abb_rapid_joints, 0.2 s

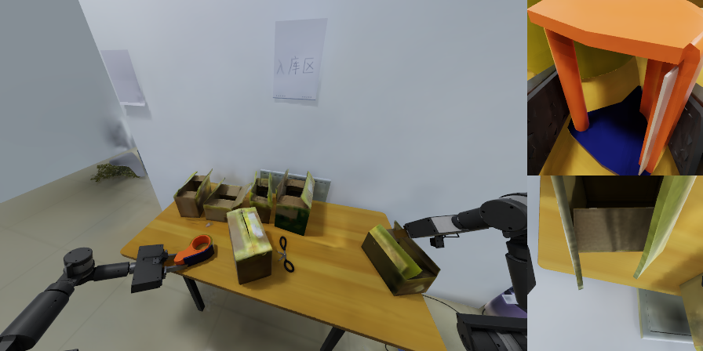R joints 141 -68 82 97 30 -114 7, 541 -514 194, 50 6 -87, -12 99 1, 85. L joints -104 -74 84 -66 -85 77 93, 549 321 17, 37 -86 -34, -92 -40 1, 42. Torso joints 490. Base. Head 0 32. Camera 143 1 679, 85 0 -53, 0 -100 0
T_ROB_R: MoveAbsJ [140.9,-67.8,82.2,97.5,29.8,-113.9,7.0], vmax, fine, tool0;
T_ROB_R: g_MoveTo 85.1;
T_ROB_L: MoveAbsJ [-104.5,-74.3,84.0,-65.8,-84.8,76.7,92.8], vmax, fine, tool0;
T_ROB_L: g_MoveTo 41.6;
Set_torso [490.2];
Set_base [0.0,0.0,0.0];
Set_head [0.0,31.8];

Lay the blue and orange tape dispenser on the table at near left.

T_ROB_R: MoveAbsJ [140.9,-68.4,82.8,97.5,28.8,-114.4,6.5], vmax, fine, tool0;
T_ROB_R: g_MoveTo 85.8;
T_ROB_L: MoveAbsJ [-104.6,-74.3,84.0,-65.6,-84.7,76.7,92.8], vmax, fine, tool0;
T_ROB_L: g_MoveTo 72.2;
